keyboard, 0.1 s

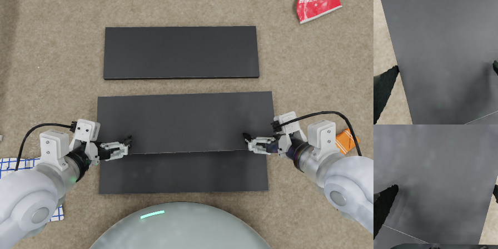R 211 653 103, -29 84 47, 93 14 33, 101. L -188 652 88, 25 83 50, 96 -14 -24, 101. Camera 732, 2 99 17, 100 -2 0

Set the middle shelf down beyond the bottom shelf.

R> a2 f5 w11 L> a2 f4 w13 e1
